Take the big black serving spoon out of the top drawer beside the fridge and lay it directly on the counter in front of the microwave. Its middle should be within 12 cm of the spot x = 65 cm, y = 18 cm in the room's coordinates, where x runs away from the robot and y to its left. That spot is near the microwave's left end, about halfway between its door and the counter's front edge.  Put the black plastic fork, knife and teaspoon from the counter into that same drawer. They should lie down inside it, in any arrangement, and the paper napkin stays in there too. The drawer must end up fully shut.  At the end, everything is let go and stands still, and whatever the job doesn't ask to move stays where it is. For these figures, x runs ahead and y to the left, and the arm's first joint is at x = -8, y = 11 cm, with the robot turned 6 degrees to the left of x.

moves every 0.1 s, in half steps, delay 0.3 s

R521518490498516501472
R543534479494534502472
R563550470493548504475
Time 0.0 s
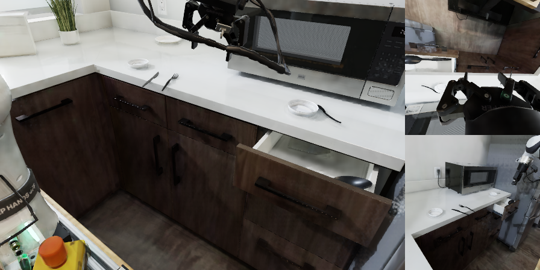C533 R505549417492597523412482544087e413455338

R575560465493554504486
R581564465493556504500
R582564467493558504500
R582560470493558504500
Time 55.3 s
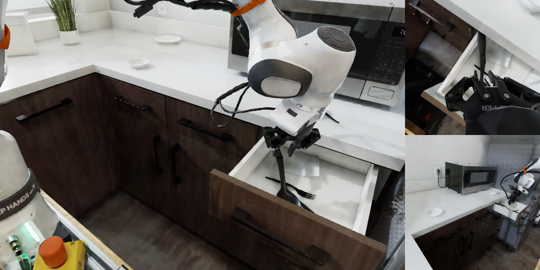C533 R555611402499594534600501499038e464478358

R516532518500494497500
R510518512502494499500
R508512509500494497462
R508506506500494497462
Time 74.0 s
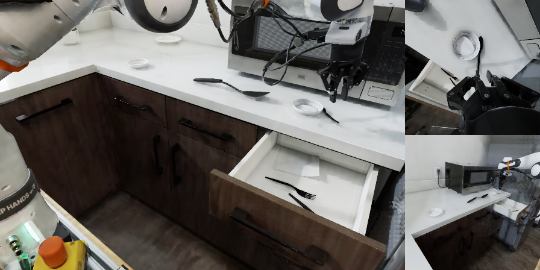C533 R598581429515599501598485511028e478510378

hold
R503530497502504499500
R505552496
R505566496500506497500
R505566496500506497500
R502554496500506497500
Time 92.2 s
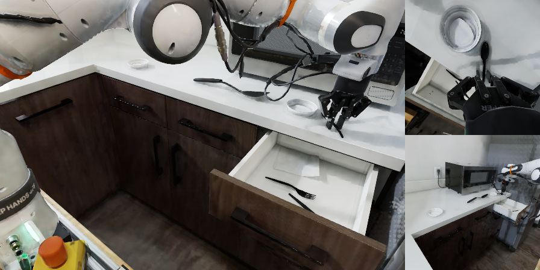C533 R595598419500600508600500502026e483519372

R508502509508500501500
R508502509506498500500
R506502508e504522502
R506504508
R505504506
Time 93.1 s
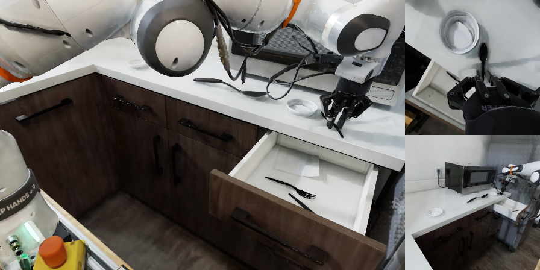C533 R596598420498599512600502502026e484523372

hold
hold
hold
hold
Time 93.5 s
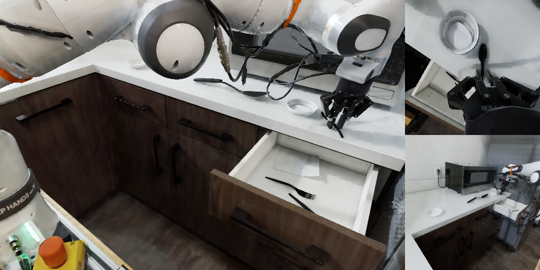C533 R596598420498599512600501502025e484524372

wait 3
R498504501500500500474
R498504501500500500474
R498504501500500500477
R496504501498500501488
R496504501498500501492
R496504501498500501492e498492501
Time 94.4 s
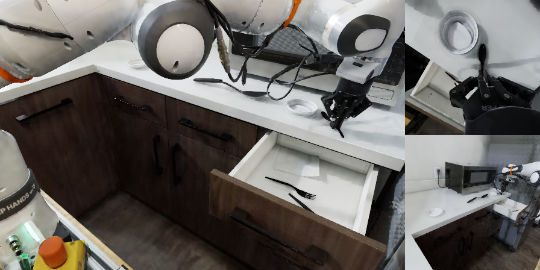C533 R597598421499599513600501503010e484524372

R496504501498500501492e498490501
R496504501e498490501
R496504501e498488501
R496504501e498488501
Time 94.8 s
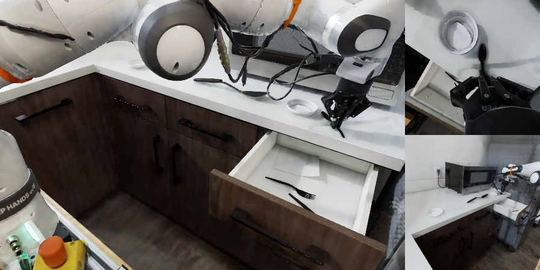C533 R597598421499599513600501503008e484525372

R496504501e498486501
R494490500e497482500
R496478498e497480500
R497460487
R498440476e494446490
R498440476e494446490
R497442479e494446490
R494448484e494448492
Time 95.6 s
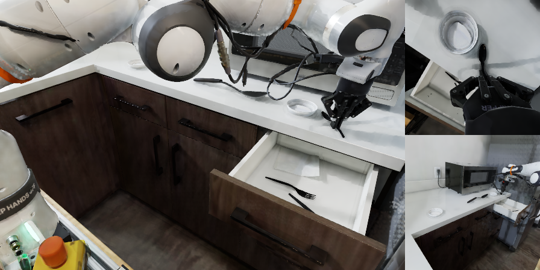C533 R597598420499599513600501503008e484525372

R494454490
R492458491
R492458491e492452496
R492460491e493454495
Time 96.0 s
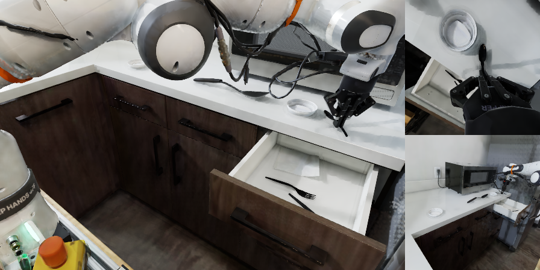C533 R597596419499599513600501503008e484524371

R494468492e493458495
R494482492
R495494494
R497504497
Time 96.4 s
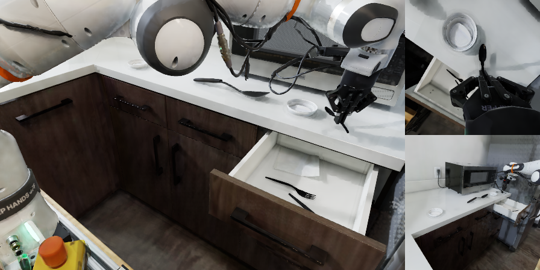C533 R597592418499599513600501503008e484522371

R500508500
R504506502
R507502502
R507500502e498498501
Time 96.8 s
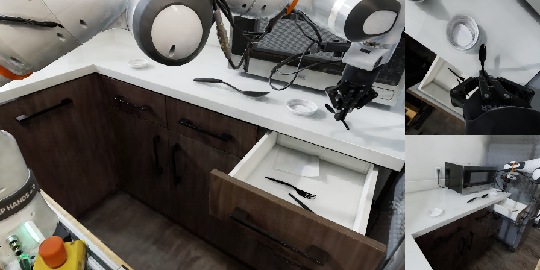C533 R596590417498599512600502503008e484518370

R507500502e498498501
R507500502
R507500502
R507500502
R504500502
R504500502
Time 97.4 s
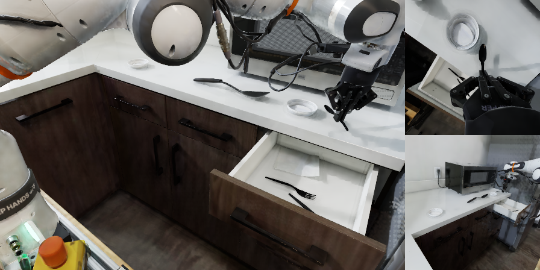C533 R596591417497599512600502503008e484518370

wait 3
R480498486499484498492
R460496471500468497492
R431494453500456500492
R404488437498450504492
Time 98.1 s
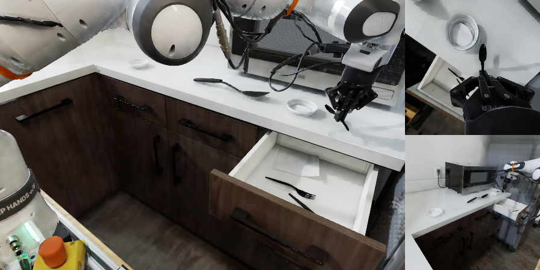C533 R596591417498599512600501503008e483517370

R385482430497448505492
R376480432500448506492
R369484436500446506492
R366486438498444504492
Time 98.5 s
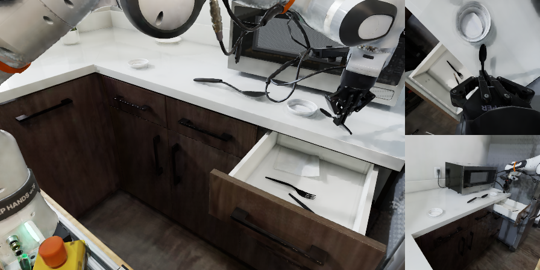C533 R593591412499599512597498524008e480507368

R367488440497444503492
R370488440497444503492
R371494441498444501492
R374500442497444500492
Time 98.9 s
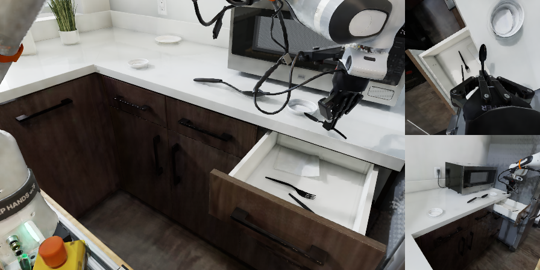C533 R581589403495599511587499549008e474491362

R382522445497452500492
R389542450497460500492
R400554456497466500492
R419572469497476500492
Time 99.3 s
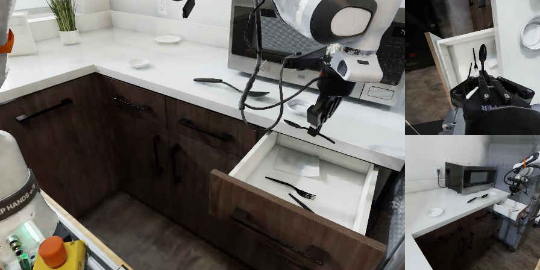C533 R568589395492599509571499570008e466480357

R439582481497484500492
R453588491498490501492
R465594499498492501492
R474600501
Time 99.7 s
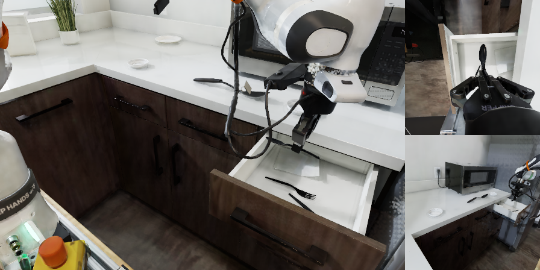C533 R558598388491599507561500579008e462476355

R481602503
R485604505
R485604505
R487602506
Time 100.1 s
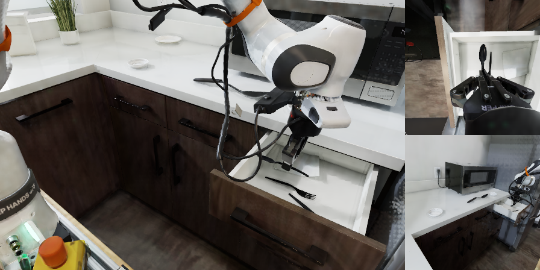C533 R555611387491599507559500581008e465479355

R490586506
R492568506
R498548507
R501534507
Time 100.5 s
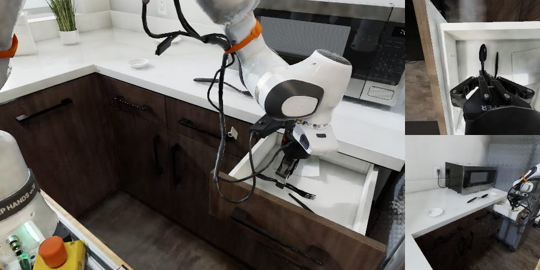C533 R553626387491599507559500581008e471485356

R501520507500496500516
R500512506500496500516
R498506507500496500515
R497504505500496500506
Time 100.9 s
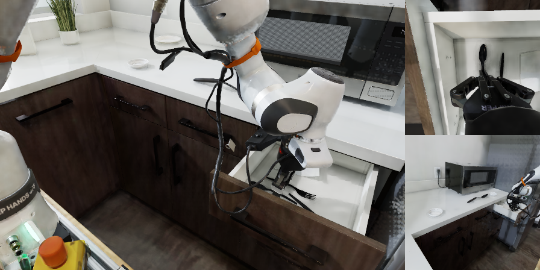C533 R553633387491599507559500581008e474490356

R497504505
R494506505
R494506505
R495504507
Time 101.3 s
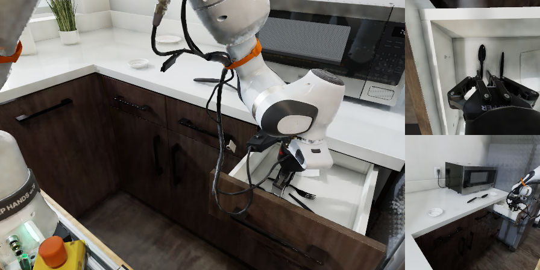C533 R553634387491599507559500581024e475490356

R495502507
R498500504
hold
R502452499497502497500
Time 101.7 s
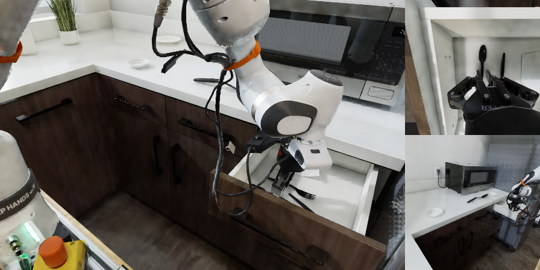C533 R553635387491599506558500582024e475491357

R502404499495502494500
R500362482492502491500
R492334462491502492500
R477348451490504495500
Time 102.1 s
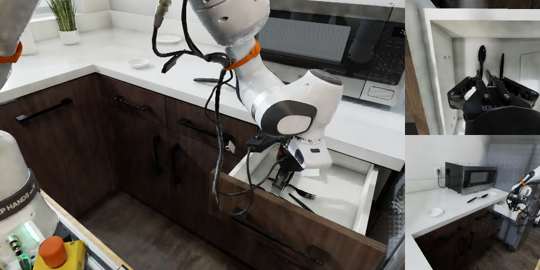C533 R554633388492599506557499582024e474489356

R469372445490504498500
R466400445490504498500
R466416448492504499500
R468444462493504501500
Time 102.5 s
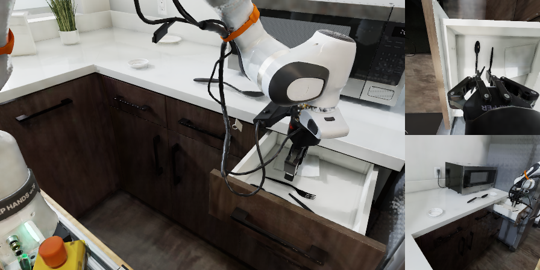C533 R558613385498600505556497583024e466480355

R468466475494504502500
R470482483495502504500
R471490488495502504500
R474492488495502504500
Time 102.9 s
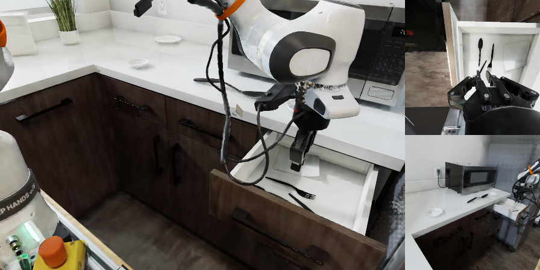C533 R558602380501600502557498582024e460473353

R474492488495504504500
R478490490
R485490495
R492492499
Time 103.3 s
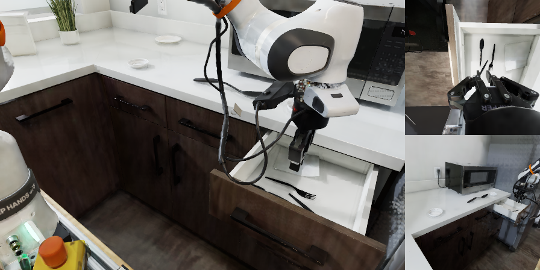C533 R556601379500600501557499582024e458472353

R497496503
hold
R501504502
R503504500
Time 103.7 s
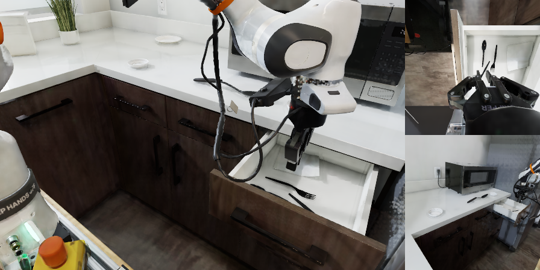C533 R554600378499600500558500582024e457471353

R503504500
R503504500
R504504502
R504504502
R504504502
R504504502
R491504477512500492476
R477502451524500485476
R462500427532498478479
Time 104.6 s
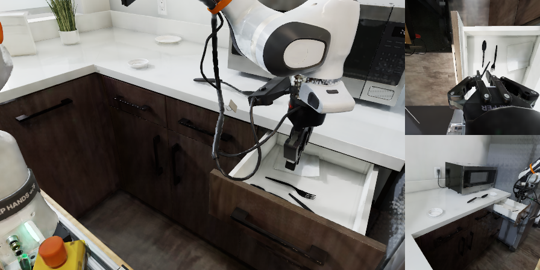C533 R554599378499600500558501581024e456470353

R447490413536498475490
R440482411536498472500
R436478415535498470500
R437480417534498469500
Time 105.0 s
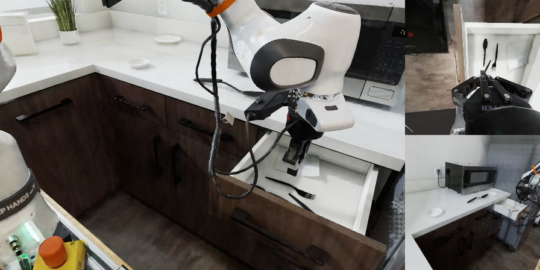C533 R552602371505599510559489580000e454469349

R439486416531498468500
R445506420531498468500
R452526425528498468500
R466552448529498470500
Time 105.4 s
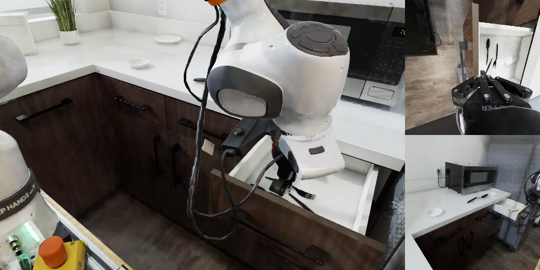C533 R545601359517594530557466575000e447464342

R480570470531498471500
R498584494532498473500
R512592511532498473500
R537572531523500478500
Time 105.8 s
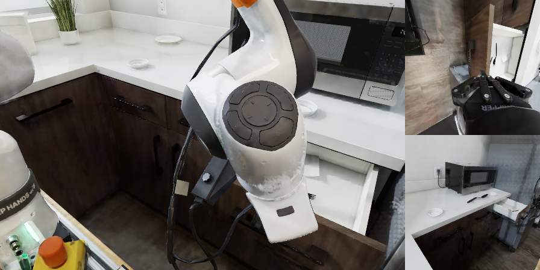C533 R538605348530584545551446567000e445464336

R556550544513500484500
R564524551507500489500
R563506552502502493500
R564500556498502494500
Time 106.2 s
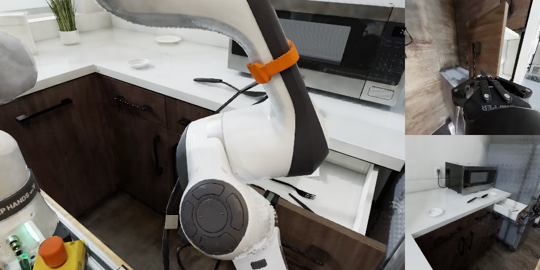C533 R536617350537573557544432559000e453470328

R566502562496504495500
R568504568497504497500
R577502581500506497500
R582502590500506497500
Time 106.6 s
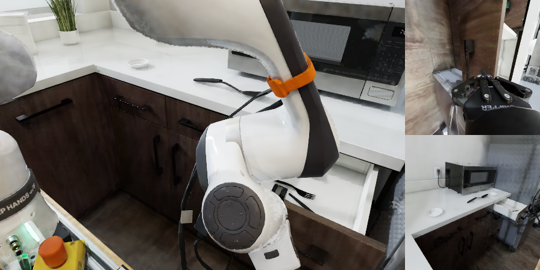C533 R542619358538571559541430558000e459475327

R583502592500506497500
R585504593500506497500
R583504592502506499500
R584504589502506499500
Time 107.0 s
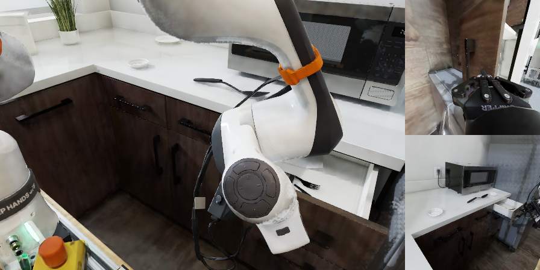C533 R550619368538571559541430559000e463477330

R584504589502506499500
R584504589502506499500
R584504589502506499500
R584506589
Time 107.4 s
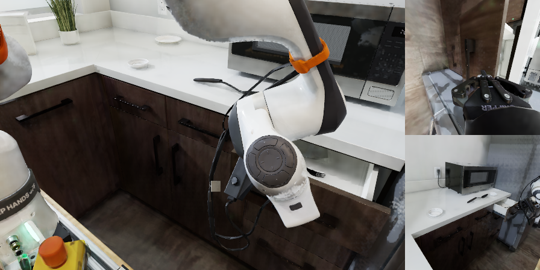C533 R558619381538571559540430559000e468481335

R584506589
R583506585
R566506562
R558506550
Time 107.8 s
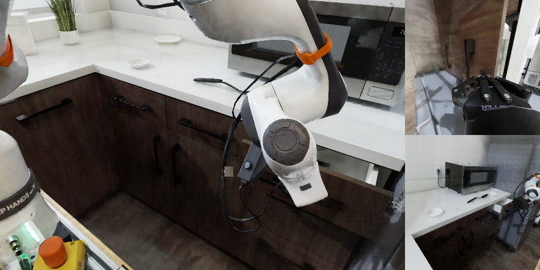C533 R567619393539571559541430558000e472486340

R552506540
R546506532
R543506529499506498500
R543504529497506497500
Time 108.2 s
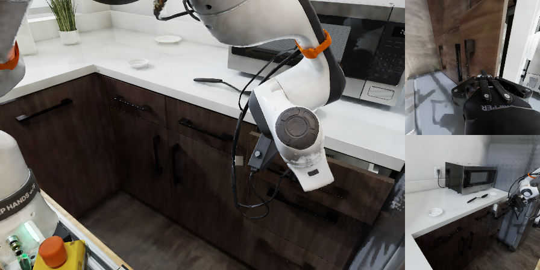C533 R574619403538571559541429558000e476491344

R543504529
R538502523
R537502521
R537502519
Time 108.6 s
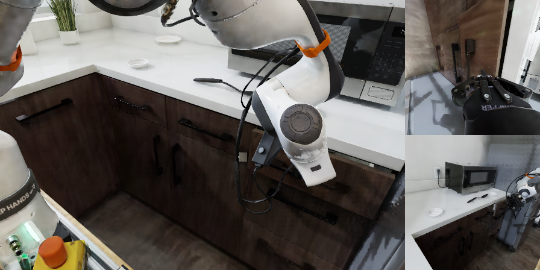C533 R577619407539571559541429558000e478493346

R533502514
R532502512
R532502512
R530502511
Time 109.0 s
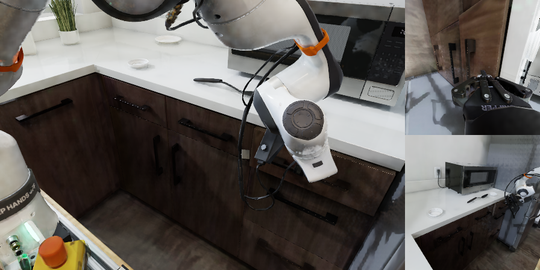C533 R579619410539571559541429558000e478495348

R530500511
R529500512
R529500512
R528500511
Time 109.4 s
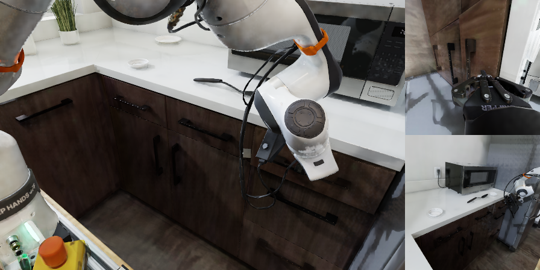C533 R580619411539571559541429558000e479496349

R529500509
R528500508
R526500506
R525500505
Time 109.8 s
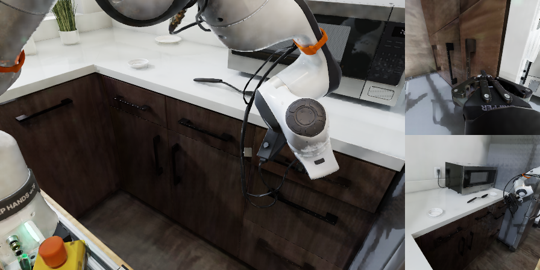C533 R581619412539571559541429558000e479497350

R524500503
R521500503
R515498503
R513496502
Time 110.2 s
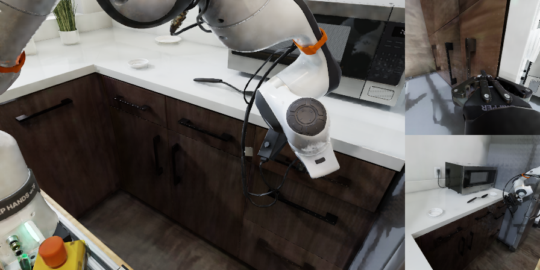C533 R581620413539571559541430558000e480497350

R513496502
R511496504
R510496505
R510494505
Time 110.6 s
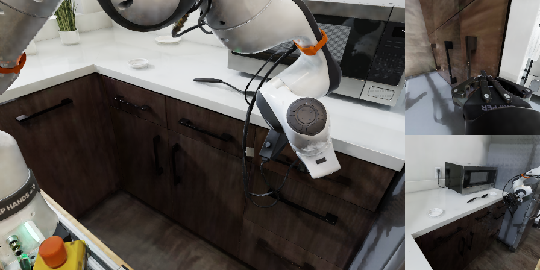C533 R582620413540571558542430558000e480498351

R508494506
R508494506
R508494506
R508494506
R508494506
R508494506
R494476487
R481458469
R466430448
R449408431
R427390420503498503540
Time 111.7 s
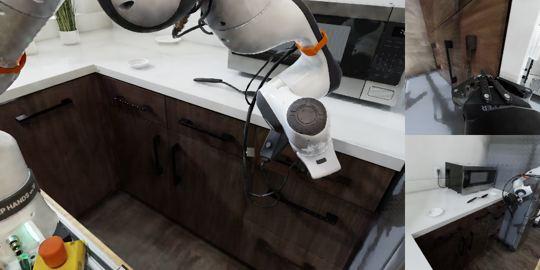C533 R583620412540571557542430558000e480497351

R413382419502498506540
R416412438502496506540
R422448458500496506540
R431482475498496507540
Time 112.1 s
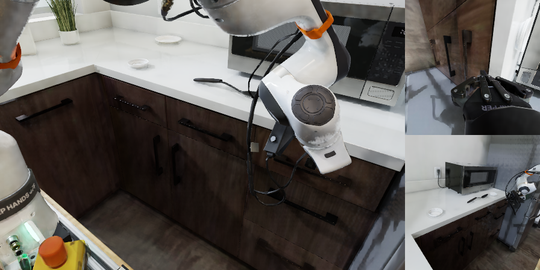C533 R584609405543570557541429557008e475490348

R439502484499496508540
R449506486501496507540
R454504486500496506536
R460502487501496504526
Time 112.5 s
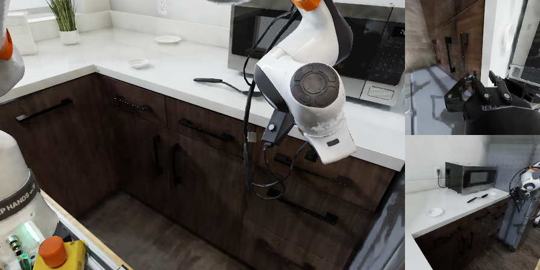C533 R580599400543570557541428557047e468481346

R467500489500496503516
R476502494500498503507
R486504499
R494504502
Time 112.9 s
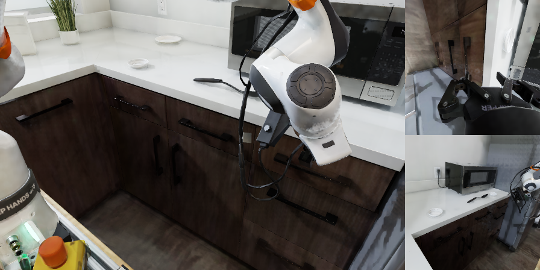C533 R576599399541570558542429557084e467480345

R501504504
R506504500
R507502499
R507502499
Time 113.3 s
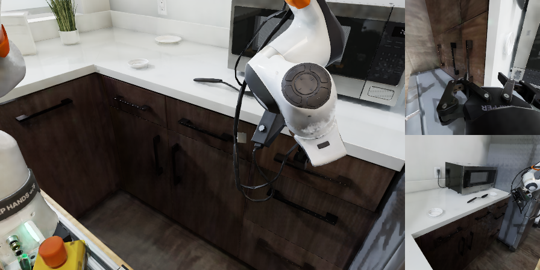C533 R573599399540571558542430557087e465478345

R507502499
R507502499
R507502499
R507502499
R506502500
R507502502
R507502502
R506502500
R504504502
R503504500
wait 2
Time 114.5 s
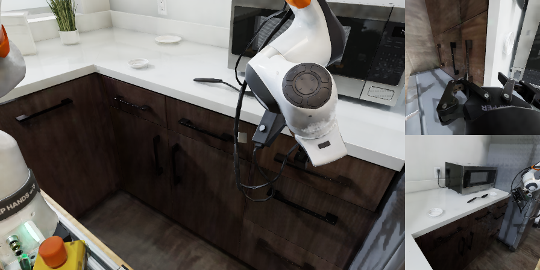C533 R573599399540571558542429557087e465478345

hold
hold
hold
hold
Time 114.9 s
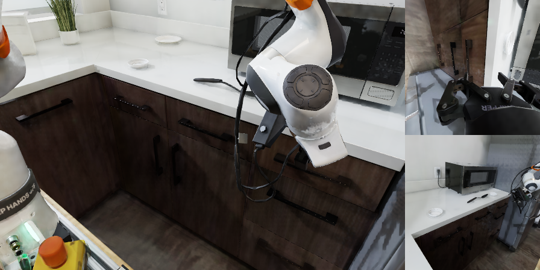C533 R574600399540571558542429557087e466479345

done
